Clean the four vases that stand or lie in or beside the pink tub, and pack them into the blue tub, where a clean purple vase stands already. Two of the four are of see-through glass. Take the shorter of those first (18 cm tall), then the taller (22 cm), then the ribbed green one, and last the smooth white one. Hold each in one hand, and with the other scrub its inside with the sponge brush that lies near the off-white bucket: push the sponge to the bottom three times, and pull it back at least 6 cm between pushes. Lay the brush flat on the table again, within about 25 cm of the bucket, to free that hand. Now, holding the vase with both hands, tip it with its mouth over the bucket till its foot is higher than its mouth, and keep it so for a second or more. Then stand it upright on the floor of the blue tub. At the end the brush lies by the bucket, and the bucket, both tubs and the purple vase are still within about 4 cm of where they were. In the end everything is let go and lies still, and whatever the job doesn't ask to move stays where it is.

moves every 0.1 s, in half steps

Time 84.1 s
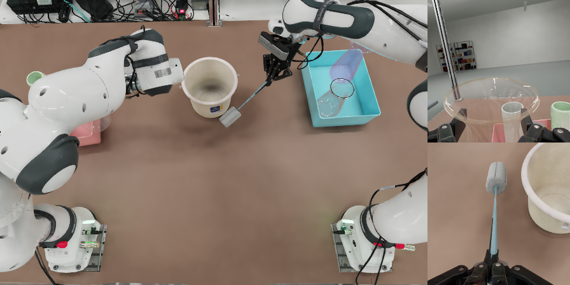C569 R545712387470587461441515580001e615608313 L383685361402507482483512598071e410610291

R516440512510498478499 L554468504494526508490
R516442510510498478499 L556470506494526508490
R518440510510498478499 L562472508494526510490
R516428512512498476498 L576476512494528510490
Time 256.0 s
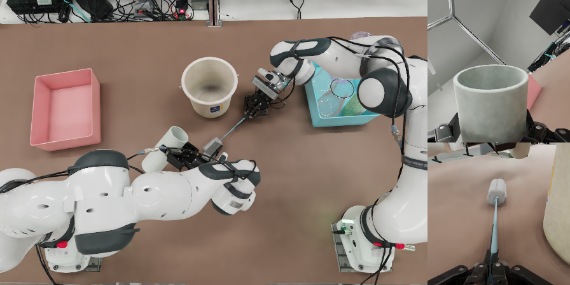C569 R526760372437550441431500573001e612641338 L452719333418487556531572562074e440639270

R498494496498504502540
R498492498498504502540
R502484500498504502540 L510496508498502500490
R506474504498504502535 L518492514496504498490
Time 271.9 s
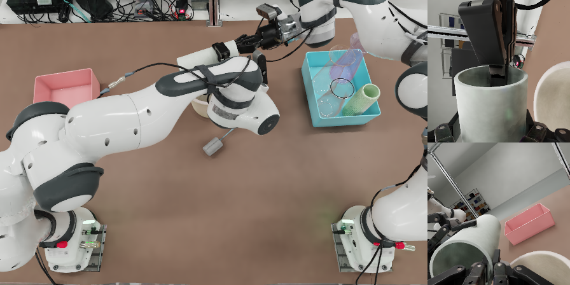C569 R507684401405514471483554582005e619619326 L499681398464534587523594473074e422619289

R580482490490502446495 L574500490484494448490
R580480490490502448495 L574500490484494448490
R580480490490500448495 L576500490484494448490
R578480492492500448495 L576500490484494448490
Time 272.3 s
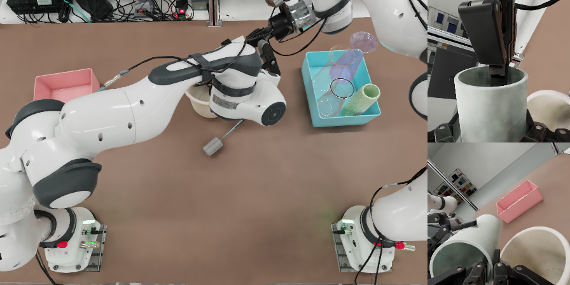C569 R517680401411536470497560580005e620611318 L509679397475545586544584469074e422619290

R578478490492500448495 L576498490484494450490
R576476492492500450495 L576496490484494452490
R568478494492500456495 L568496492484494458490
R560480496492498462495 L562500494484494462490
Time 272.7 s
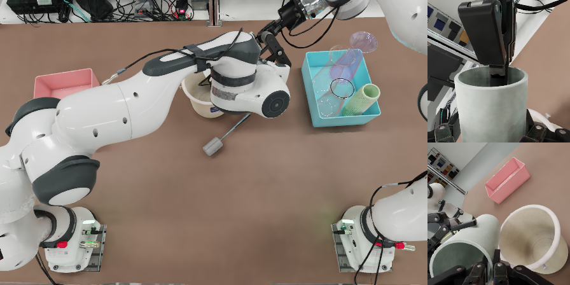C569 R525677400420552469510562578006e620607313 L517677397485552584560572466074e421619291

R550488498494498468495 L550506496486494470490
R542494498494498474495 L542510496486494474490
R530500500496498482495 L532514496488494482514
R524504500498498488495 L524516498490494488513
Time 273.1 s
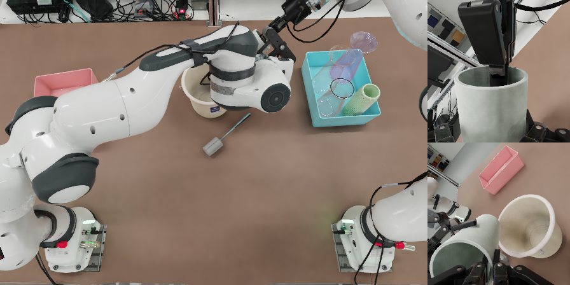C569 R530674400426559468517563576005e620606311 L522676396491556582567564464074e421619292

R520506500498498490495 L520516498490494492513
R518506498498498492495 L516516498492492492509
R512504488496496492495 L508514508494492494500
R506504484496494494495 L504514514494490494500
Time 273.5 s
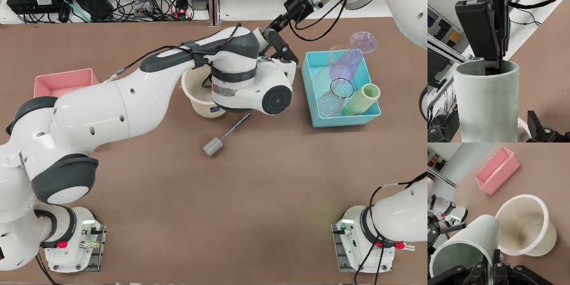C569 R532674402427561470519561577005e620606311 L524676394493557582568563462086e421619292

R504504482496494494495 L502514516494490494500
R504504482496494494495 L502514516494490494500
R504504482496494494495 L502514516494490496500
R504504482496494494495 L502514516494490496500
R504504482496494494495 L502514516494490496500
R502512496496496494495 L502510512494490496500
R502518510494496496495 L502508508494490496500
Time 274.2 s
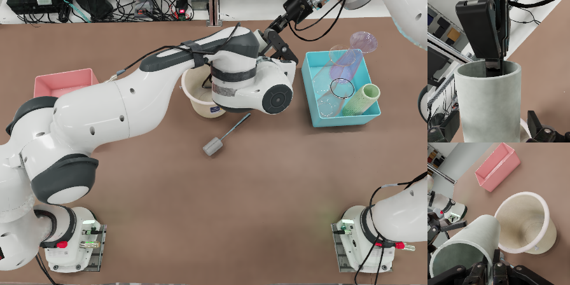C569 R532675401428562469519561577005e620606311 L524677394493558581568562462086e421619292

R524516534498504492495 L506498504496492496500
R544512554500508488495 L508492500498492496500
R542508552500508488495 L506490500498494496500
R556494542500510486495 L506486496498492498500
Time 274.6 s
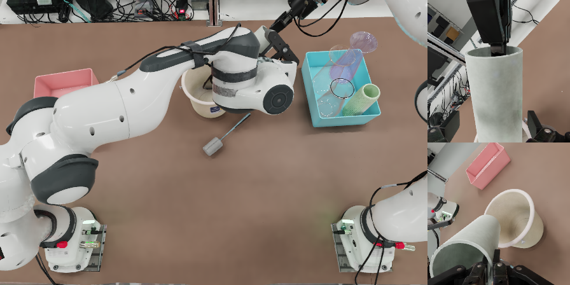C569 R537677406431566472524558578005e620607313 L524677393493559580569561461086e421619292

R566484530500512484495 L504482492500492498500
R580478524500512482495 L502478488500492498500
R566478512500510486495 L502480490498492498500
R572474502500508486495 L498478488498492498500
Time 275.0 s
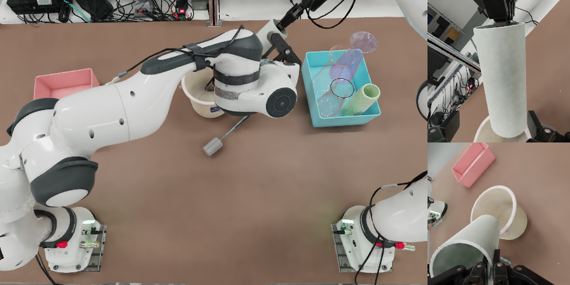C569 R546675413435572477533554578005e621607313 L525676390492559581569562461086e421619291

R580472494500508484495 L494474486498492496500
R592470492500510482495 L492472482498494496500
R576474490498508486495 L490476484498494496500
R580474488498508488495 L480480482498492498500
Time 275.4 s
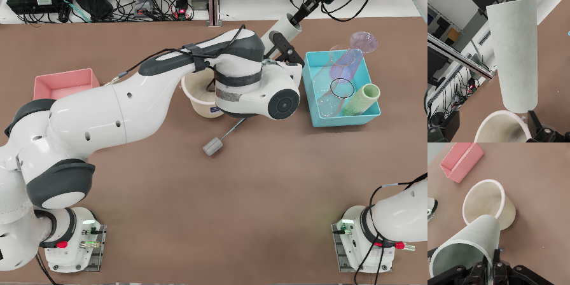C569 R559671414441578482541549577005e623604309 L526672388493559581569561462086e421618289

R584478484498508486495 L470486482498492498500
R594480486498508484495 L462490480498492498500
R576484484498508488495 L464492482498492498500
R578482480498508488495 L460490482498494498500
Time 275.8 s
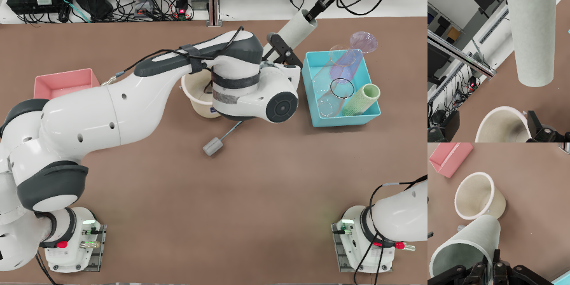C569 R570668415446583485547544577005e625603307 L524671385493559581569561462086e419615288

R582482478498508486495 L460490482498494498500
R592482476498508484495 L456490480498494498500
R574486476498506488495 L464490484498494498500
R578486474498506488495 L462490484500494496500
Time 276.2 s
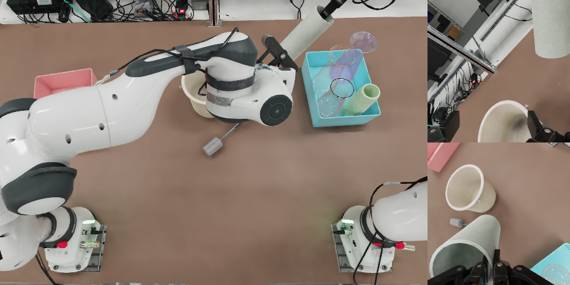C569 R582665416452587488552540576005e626601304 L520671382492559580569561462086e415612286

R582488474498508486495 L462490484500494496500
R594488474498508484495 L458490482500494496500
R574490474498508488495 L464488488
R576488472498506486495 L464486488
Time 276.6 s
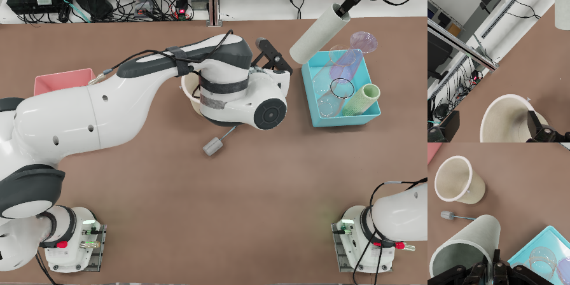C569 R594663415458590491557534574005e628600302 L516670380491560580569561462086e412608285

R580490470498506484495 L462486486
R590490470498508482495 L460488484
R572492472498508488495 L466488488
R576492470498508486495 L466486488
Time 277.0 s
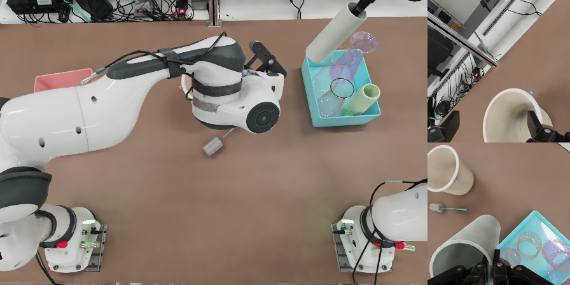C569 R606661415466594493562528573005e629598300 L512670377490560579569561462086e408605283

R580494470498508484495 L466486488
R590494468498508482495 L464486488
R570496470498506486495 L470486492
R574498468498506484495 L470484492
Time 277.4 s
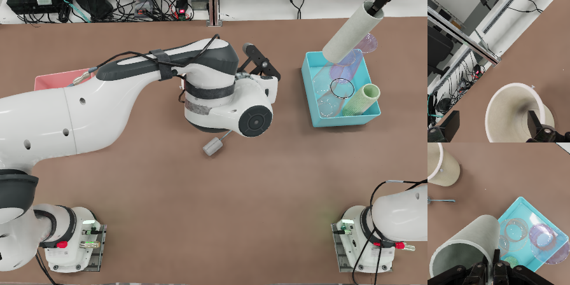C569 R619659414474596495567522571005e630597298 L508670374490561579569561462086e405603281

R578500468500508480495 L472484494
R590500466500508478495 L470484492
R568500470500508484495 L476484496504498496500
R564502472500508484495 L480484498504498496500
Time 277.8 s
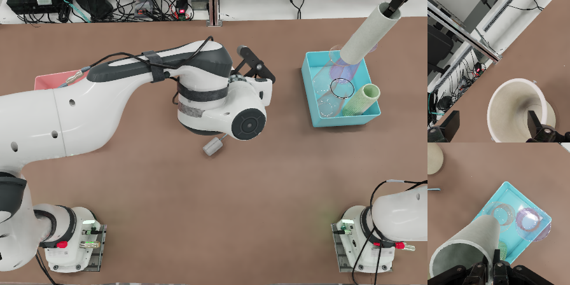C569 R631658412484599496571514569005e631597295 L504669372490561579569561462086e402601280

R558506476502506484495 L482484500504498496500
R556510478502506484495 L486484502504498496500
R550512478502506488495 L486484502504498496500
R542512478502506490495 L488484504506498494500
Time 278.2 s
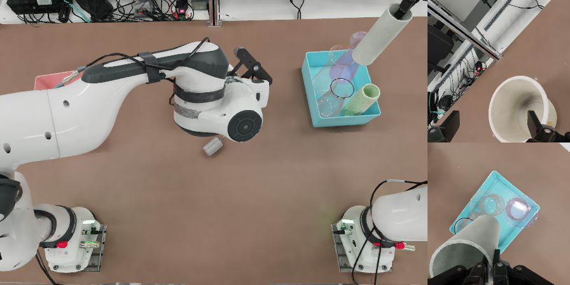C569 R638658411492600497573508568005e631596294 L503669372490561579569561461086e400600279

R532510480502504492495 L492484504506498494500
R524512480502504494495 L492484506506498494500
R520514480 L494482506506500496500
R518516480500502496495 L494482508506500496500
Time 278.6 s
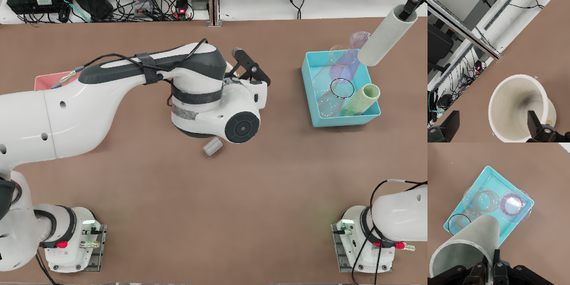C569 R642659410495600498574505567005e631595293 L502670371490561578570561461086e399599279

R520518480 L494482508506500496500
R520518482500502496495 L494482508506498496500
R518516482 L494480510506498496500
R512512482 L496480510506498496500
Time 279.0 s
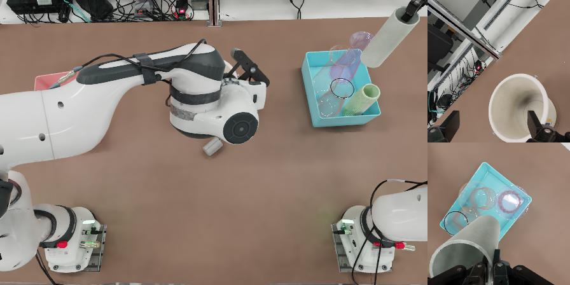C569 R645661410497600498575504566005e632595292 L501670370490561578569561461086e398599278

R508508482 L496482510506498496500
R504506484 L496482510506498496500
R504506484 L496482510506498496500
R504506484 L498482510506498496500
R504506484 L498482510506498496500
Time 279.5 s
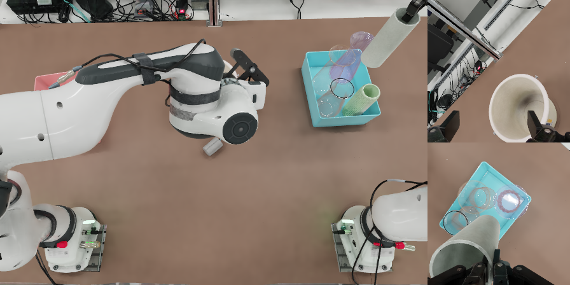C569 R645661410497600498575504566005e632595292 L501669370490561579570560462086e398599278

R504506484 L498484510506498496500
R504506484 L498486510
R502506486 L498488510
R500504488 L498488508
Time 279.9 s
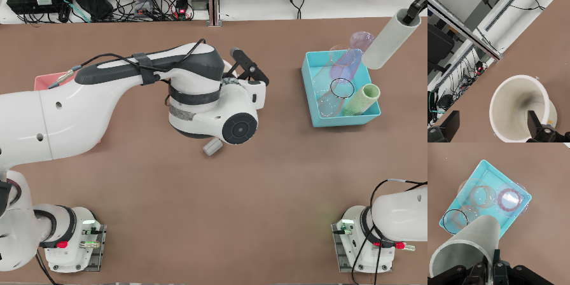C569 R646661408497600498575504566005e632595291 L501669371491560579570560462086e398599278

R498502494 L498488508
L498490508
L498492506
R498500504 L498492506
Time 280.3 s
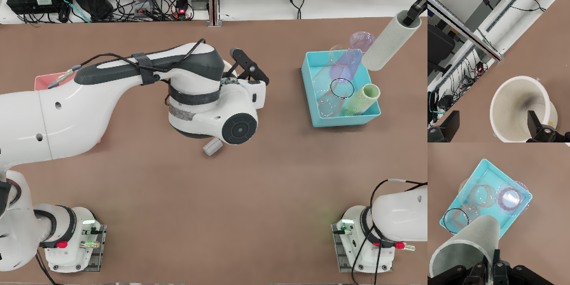C569 R646661407497600498575504566005e632594290 L501668371491560579571560463086e398599278

R498500504 L498494506
R498500504 L498494506
L498494506
L498492506
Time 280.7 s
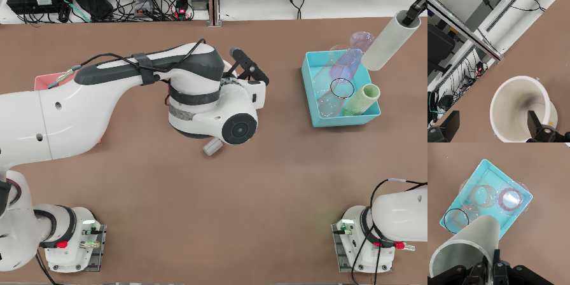C569 R645661408497600498575503566005e632594290 L501668371491560579571560463086e398599278

L498492506
L498494506
L498494506
L498494506
L498496504
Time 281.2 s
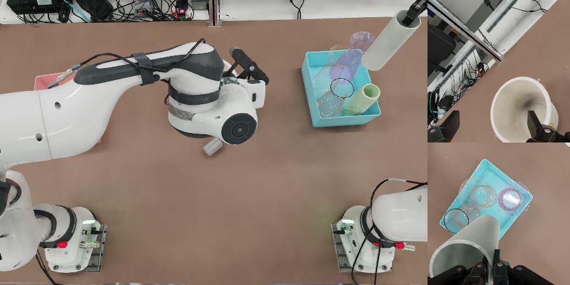C569 R645661408497600498575503566005e632594290 L501668371491559580571560463086e398598278

L498496504
L500496504
L500496502
L500496502
L500496502
L500496502
L500498502
L500498502
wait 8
R502514498
R504526500500500498495
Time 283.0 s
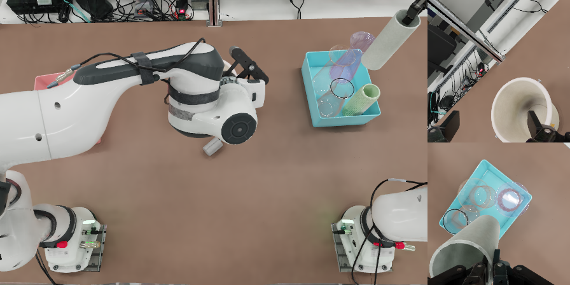C569 R646662408497600498575503566005e632595290 L501667371491559580571560464086e398598278

R506554500
R508576502
R506596498
R506604496
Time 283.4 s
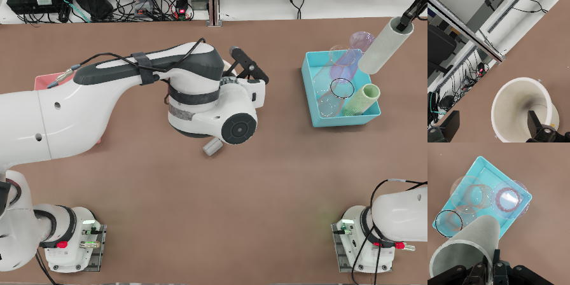C569 R646670410498600498575503566005e632595292 L501667371491559580571560464086e398598278

R504592492
R502590490
R502590488
R502580488
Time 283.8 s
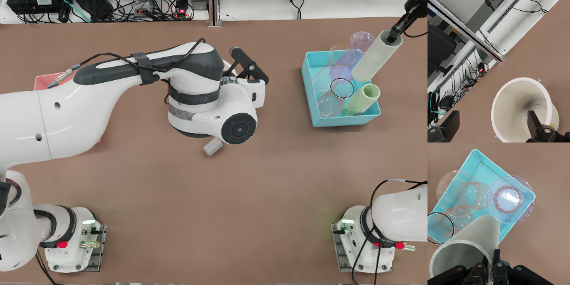C569 R647684410498600498575503566005e632596294 L501667371491559580571560464086e398598278

R500584488
R500590490
R500582490
R498586490
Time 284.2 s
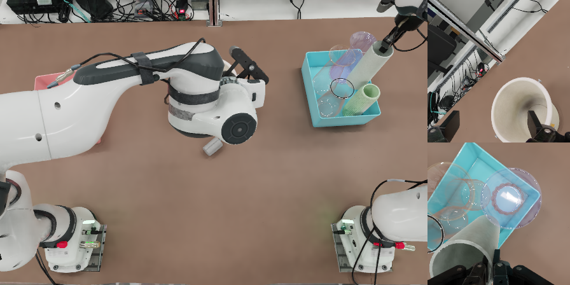C569 R647698410498600498576503565005e632597296 L501667371491559580571560464086e398598278

R498588490
R496582490
R496576490
R494564490
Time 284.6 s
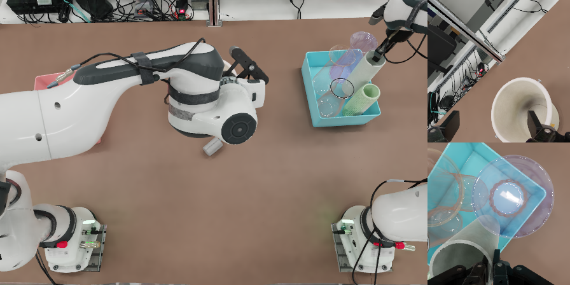C569 R648710410499600497576503565005e632599300 L501667371491559580571560464086e398598278

R494554490
R494544490
R492536490
R492524490
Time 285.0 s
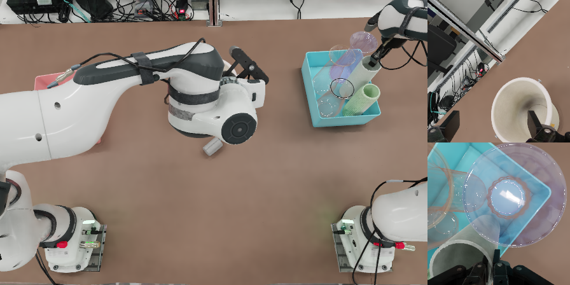C569 R648716410499600497575502566005e632600302 L501667371491559580571560464086e398598278

R492520490
R492518490
R492520490
R490522490
